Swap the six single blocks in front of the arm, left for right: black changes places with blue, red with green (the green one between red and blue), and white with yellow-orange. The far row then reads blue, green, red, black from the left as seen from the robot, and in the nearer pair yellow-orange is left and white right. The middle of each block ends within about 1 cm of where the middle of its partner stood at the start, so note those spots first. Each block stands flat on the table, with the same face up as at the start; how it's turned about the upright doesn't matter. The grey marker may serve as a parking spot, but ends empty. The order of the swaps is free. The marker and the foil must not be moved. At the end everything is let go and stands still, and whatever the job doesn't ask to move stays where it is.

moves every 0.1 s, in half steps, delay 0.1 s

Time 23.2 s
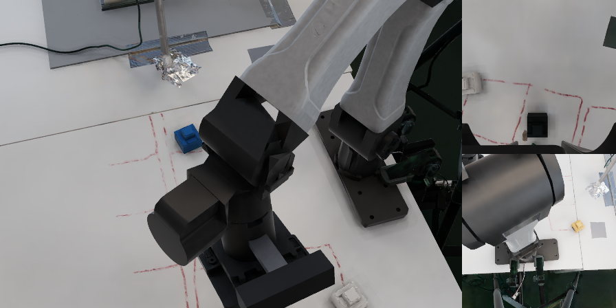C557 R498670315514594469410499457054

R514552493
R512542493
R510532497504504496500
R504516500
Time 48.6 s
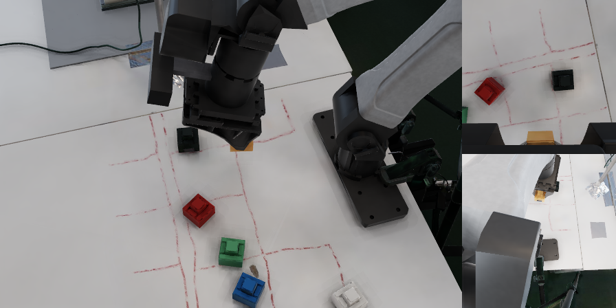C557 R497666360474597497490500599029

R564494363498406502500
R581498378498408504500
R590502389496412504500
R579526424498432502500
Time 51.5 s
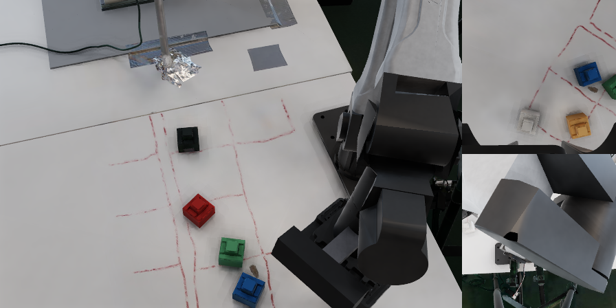C557 R531666315478595479431500572054

R515520487496542504500
R504514496498526504500
R500510502500516502500
R498502500500508502500
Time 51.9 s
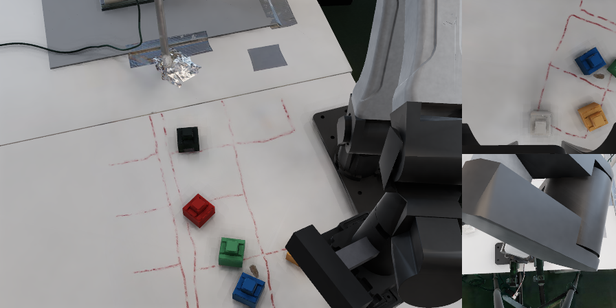C557 R534669312472594482445500584054

hold
hold
hold
R490514501502500498500
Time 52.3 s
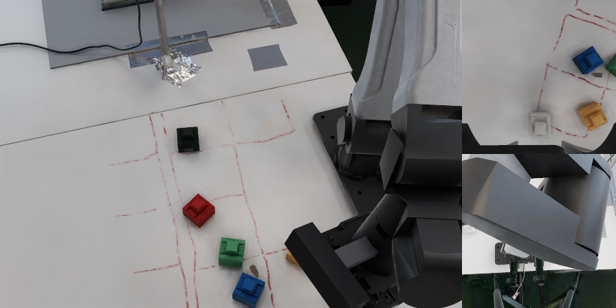C557 R534669312471594482448500585054

R480530499
R476548500504500496500
R478556502506496494500
R492546501504496496500
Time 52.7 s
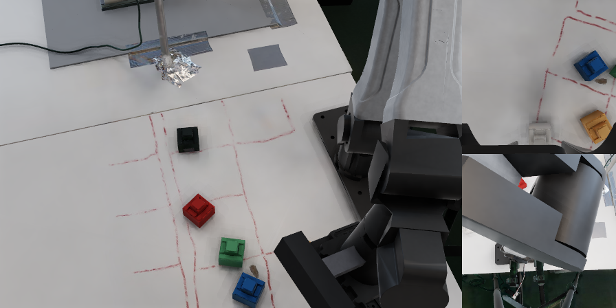C557 R531674310470594482450501586054

R506534498502496500500
R508516497
R504506498
R500502500
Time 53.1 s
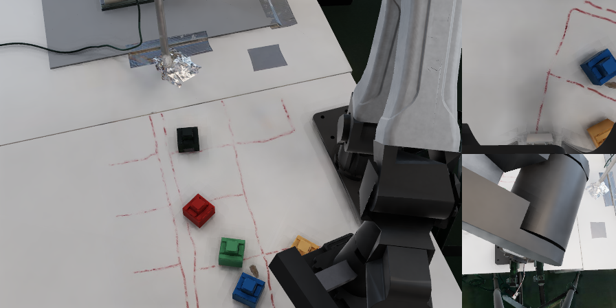C557 R530679310471594483449500586054

hold
R500500500500500500467
R500500500500500500467
R500500500500500500483
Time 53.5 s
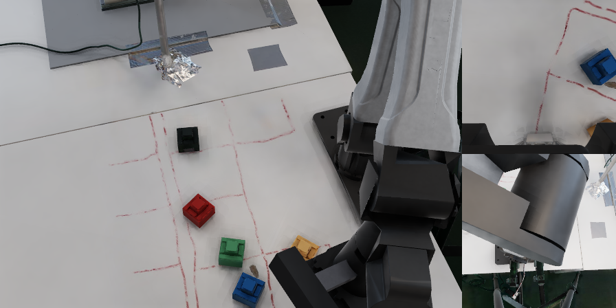C557 R530679310471594483449500586034

R500500500500500500494
R499470484492500501494
R499440466484500501494
R500414470482500501504
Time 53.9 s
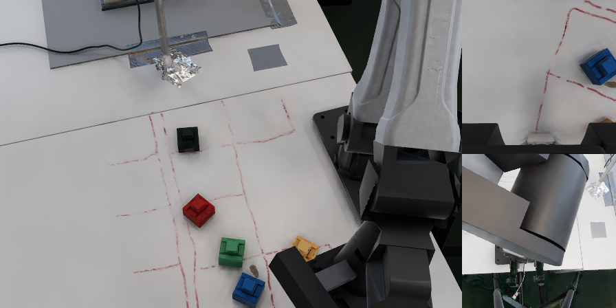C557 R531679311471594484449499586028

R500392470480500501500
R467400490484510499500
R436418507488518497500
R397460546494534496500
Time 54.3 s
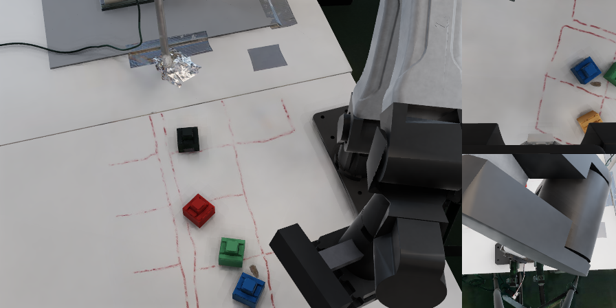C557 R528667310470594482452502588028

R377492577498540498500
R376500606500544498500
R385502623502544498500
R404494632498542500500
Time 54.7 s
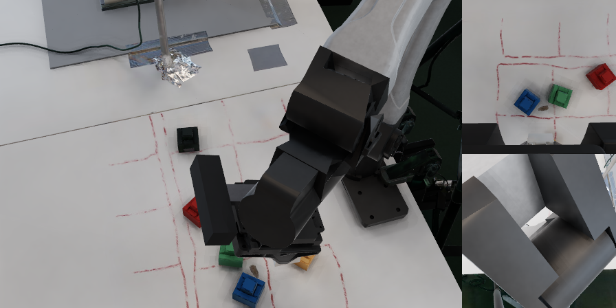C557 R507666325466594493483502599028

R416492639496542504500
R445492651498540504500
R464492657498540502500
R492492659498540502500
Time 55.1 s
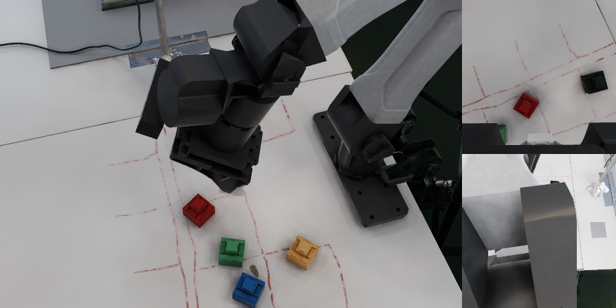C557 R492666351465594506519501598029

R510492658498540504500
R537494650500540504500
R553494642500540504500
R570498625500538504500
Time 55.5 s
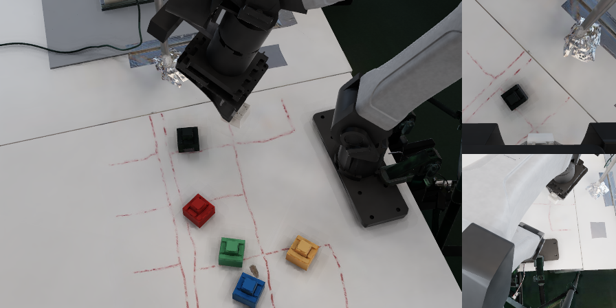C557 R495666379470594518552501585029

R579500614502536506500
R566524579500522504500
R550546552496512500500
R526562522494500498500
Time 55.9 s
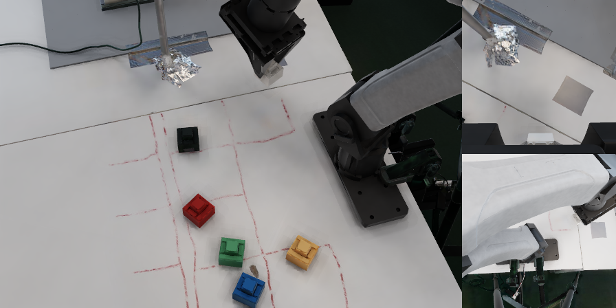C557 R508668398476593527573500568029

R511566507494496498500
R498546496496494500500
R495528492498498498500
R496512494500498500490
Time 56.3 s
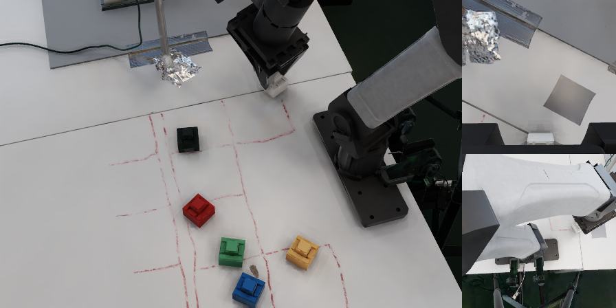C557 R510678400477594525574500567029

R498504498500500500504
hold
hold
hold
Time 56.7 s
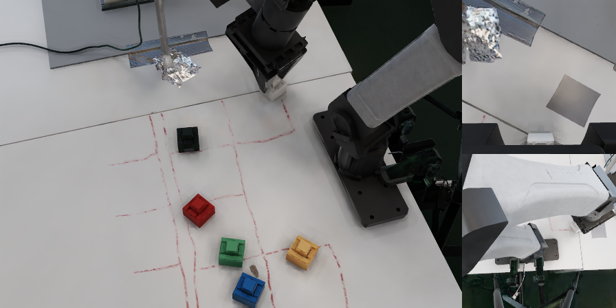C557 R509679400477594525574500568029

R500500500500500500526
R500500500500500500526
R489470513506500506516
R480440524513500511500
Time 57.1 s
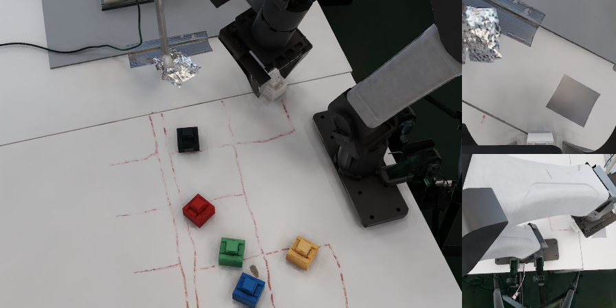C557 R509679400477594525574500568055

R483412519513500511500
R485394517513498513500
R476406498511488511500
R466424480509478507500
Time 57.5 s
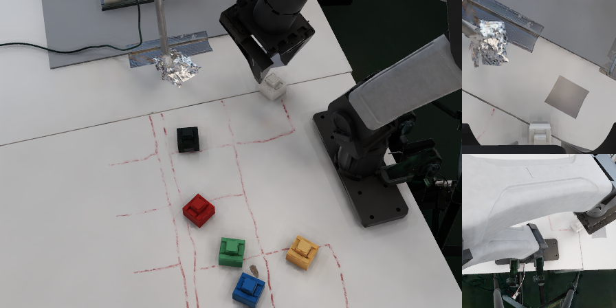C557 R509669400476593526573500568054

R441448440506452506500
R425464409504432506500
R427474377502416506500
R437476358500410504500
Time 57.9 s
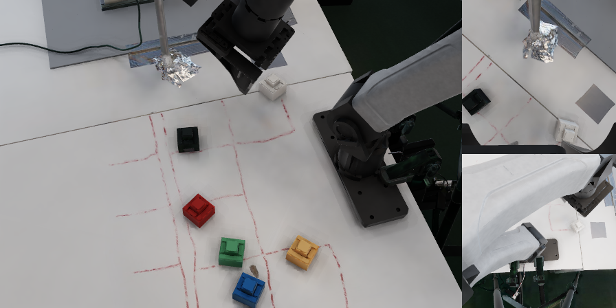C557 R500665387469593518548499588054

R460476347500406504500
R480476341498406504500
R508476345498406504500
R529476347498406504500
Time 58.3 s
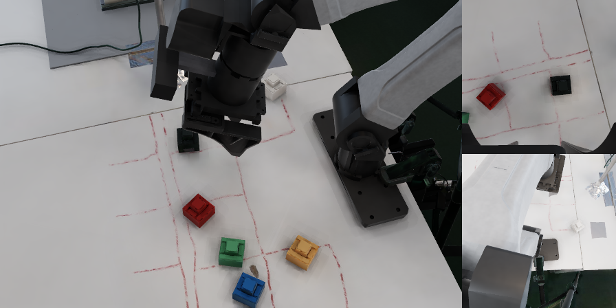C557 R496665360467594498491500600054

R554478358498406504500
R570478366498406502500
R589498403502414498500
R597516433506424494500
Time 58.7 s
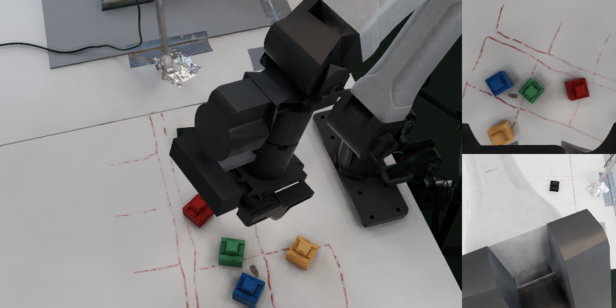C557 R507665336476595481437500577054

R573524462508448493500
R551528480508466493500
R521516490504486496500
R508506495
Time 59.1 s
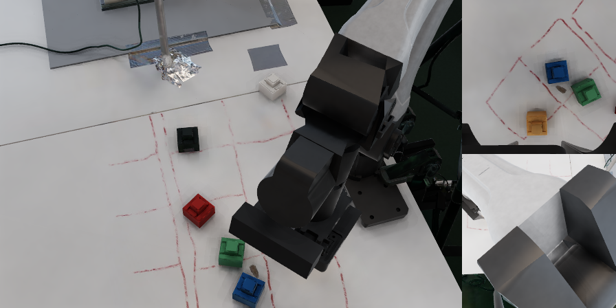C557 R518668329486597478416500554054

hold
hold
R500516496
R498530494500496500500
R500546496
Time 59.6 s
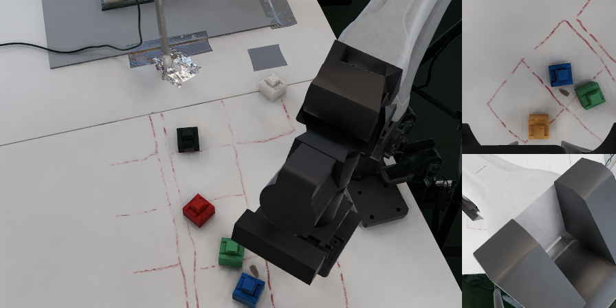C557 R518670328486596478415500553054

R500552498
R502544498
R502534500502500498500
R502518500
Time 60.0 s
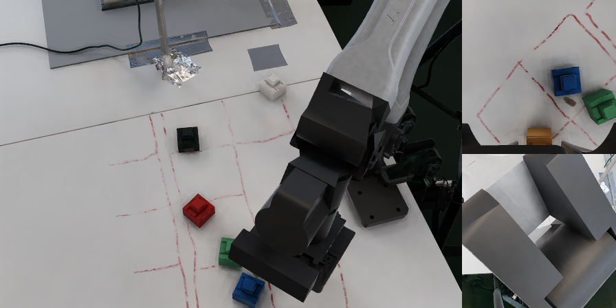C557 R517678326486597478415500553054

R502508502
hold
hold
hold
R502500500500498500468
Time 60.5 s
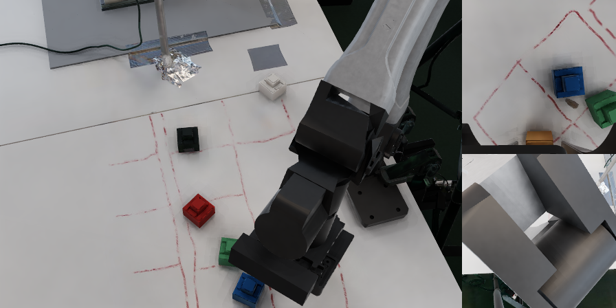C557 R518680327486597478415500553054

R502500500500498500468
R500498500500500500483
R500498500500500500494
R493470486492500505494
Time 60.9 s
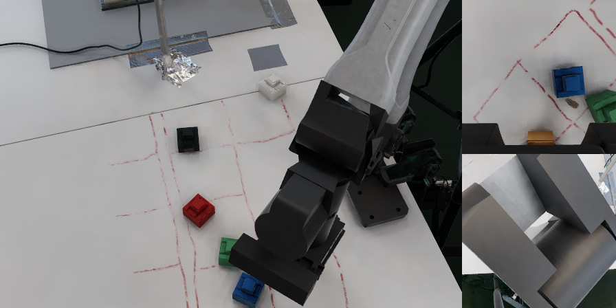C557 R518680327487597478415500553029

R484442473487500509494
R486416475485498509504
R488398473485498509490
R509414461490484505490
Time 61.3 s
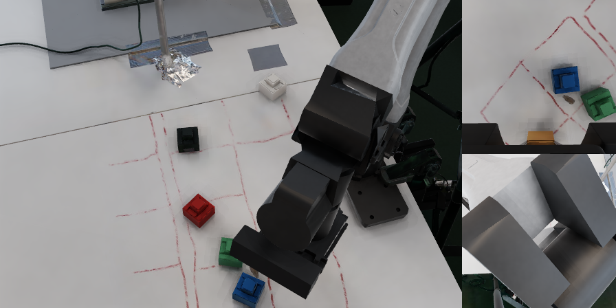C557 R518673327486596477415500553029

R526432448496472502504
R548460420496458502500
R563480399494450502500
R561524425500456500500
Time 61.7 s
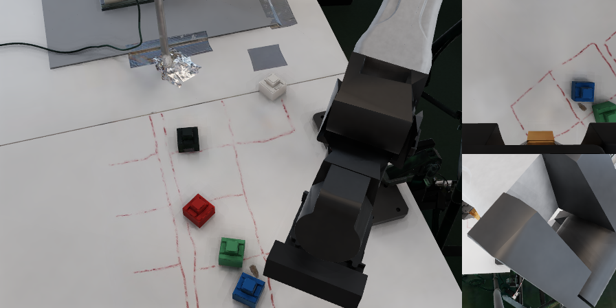C557 R524666318491596474406500535029

R549556460506466500500
R527566488508482499490
R512570505508492499490
R502548506506498500504
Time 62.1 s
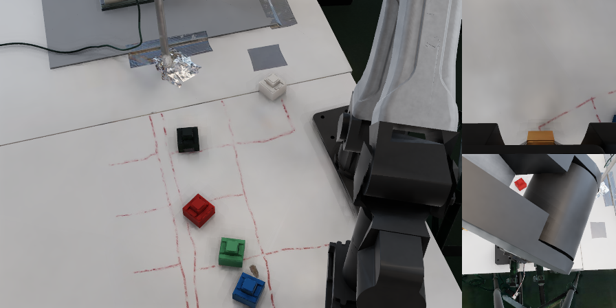C557 R532674310496596473401500517029

R500528502504500500500
R500512500
R500506500
R500502500500500500490
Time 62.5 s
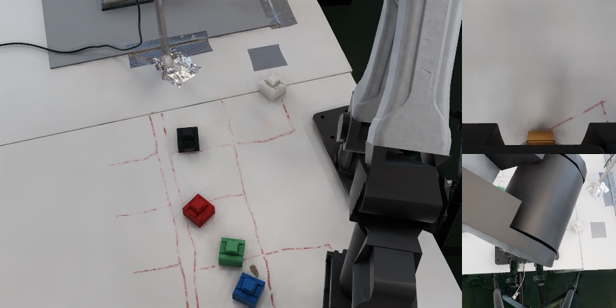C557 R532679310496597475401500517029

R500502500500500500504
hold
hold
R500500500500500500526
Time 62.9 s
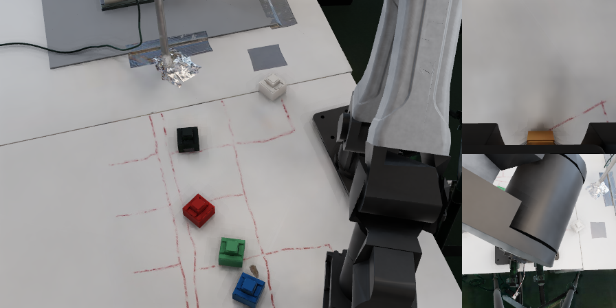C557 R532679310496597475401500517029

R500500500500500500526
R497472484492500501516
R494442468484500503500
R496416474484500503500
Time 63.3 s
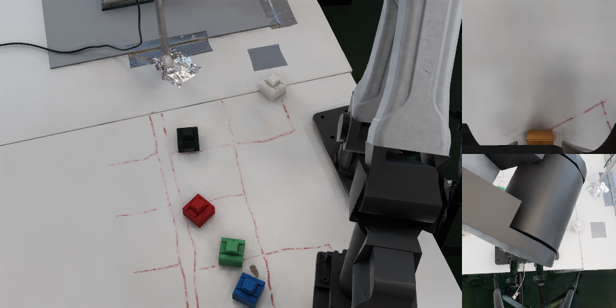C557 R532679310496597475401500517055

R496396476482500503500
R497392486484500503500
R498398494486500503500
R500390506486500503500
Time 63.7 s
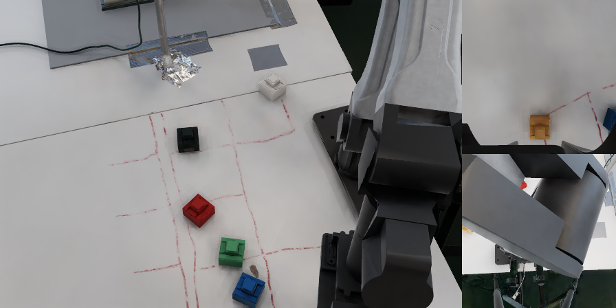C557 R532667311496596474401500517054

R503380516486500503500
R501434510494500500500
R500496502500500500500
R500522504506500500500
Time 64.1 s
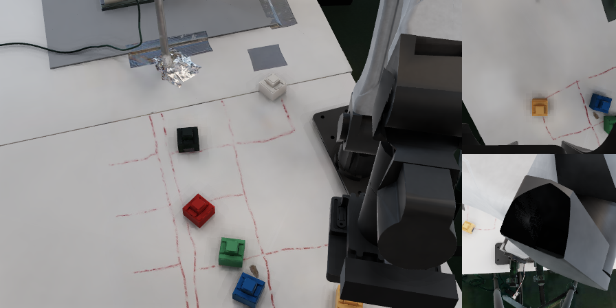C557 R533654314496596472401500517054

R500518506506500500500
R500504502
hold
hold
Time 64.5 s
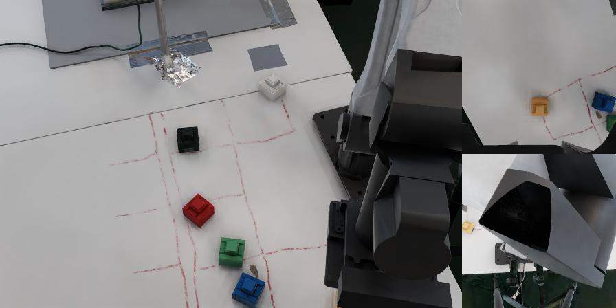C557 R533657315496597475401500517054

hold
hold
hold
hold
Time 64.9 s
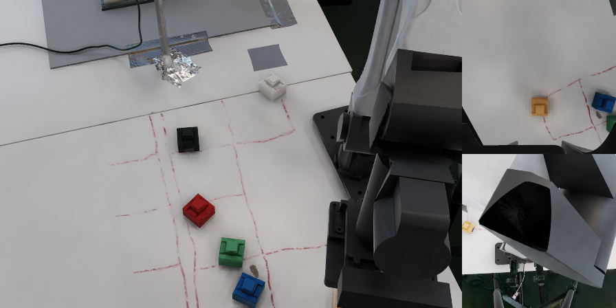C557 R533657315496597475401500517054

hold
hold
hold
hold
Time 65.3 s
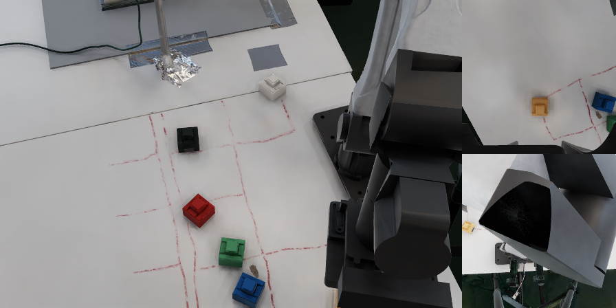C557 R533657315496597475401500516054

hold
hold
hold
hold
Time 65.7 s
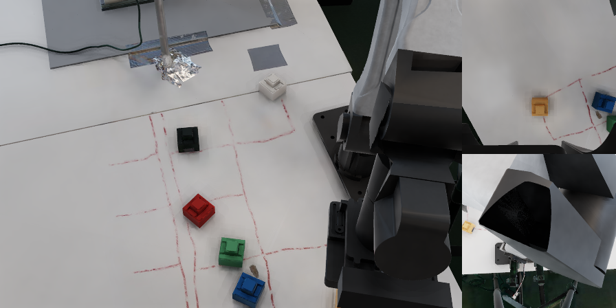C557 R533657315496597475401500516054

done
